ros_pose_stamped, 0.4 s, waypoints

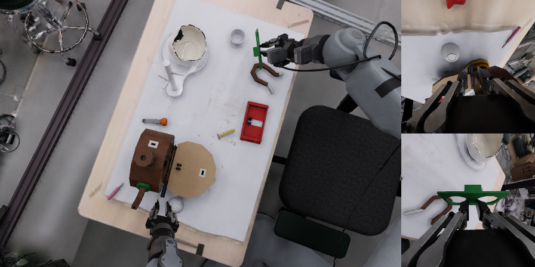R 494 -677 116, 64 2 -77, 68 -50 54, 19. L 432 -91 87, 41 -34 -85, 87 41 26, 24. Camera 399 -233 1037, 8 -11 -99, -78 -62 1
right_pose: {position: {x: 0.4935, y: -0.6774, z: 0.1162}, orientation: {x: 0.813, y: 0.475, z: 0.297, w: 0.162}}
right_gripper: {position: 0.0185}
left_pose: {position: {x: 0.4319, y: -0.0908, z: 0.0875}, orientation: {x: 0.543, y: 0.793, z: -0.022, w: 0.276}}
left_gripper: {position: 0.0237}

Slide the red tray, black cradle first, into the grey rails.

right_pose: {position: {x: 0.5276, y: -0.6173, z: 0.1613}, orientation: {x: 0.808, y: 0.403, z: 0.420, w: 0.090}}
right_gripper: {position: 0.0000}
left_pose: {position: {x: 0.4320, y: -0.0908, z: 0.0876}, orientation: {x: 0.543, y: 0.793, z: -0.022, w: 0.276}}
